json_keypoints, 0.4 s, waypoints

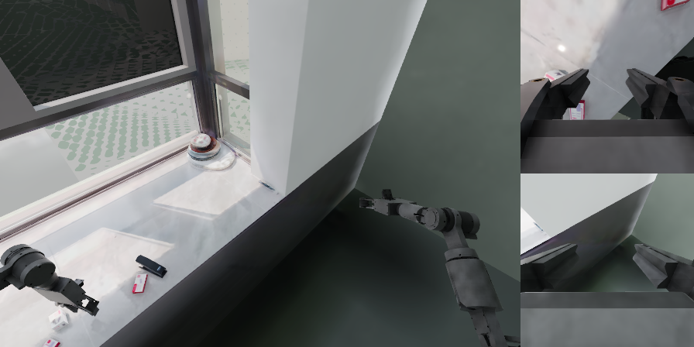R 752 -455 237, 76 0 -65, 2 -100 3, 74. L 403 566 72, 0 0 -100, -15 -99 0, 53. Base. Camera 104 -2 970, 74 -1 -68, 0 -100 1
{"right": {"points": [661.4, -454.3, 315.7, 751.4, -407.8, 236.0, 753.1, -502.0, 238.7]}, "left": {"points": [403.6, 566.2, 192.5, 397.5, 530.1, 72.5, 408.6, 602.3, 72.4]}, "base": [0.0, 0.0, 0.000]}

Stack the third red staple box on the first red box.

{"right": {"points": [661.5, -454.1, 315.6, 751.6, -407.5, 236.1, 753.3, -501.7, 238.7]}, "left": {"points": [326.5, 645.8, 188.4, 315.4, 610.2, 68.3, 336.5, 681.9, 68.4]}}
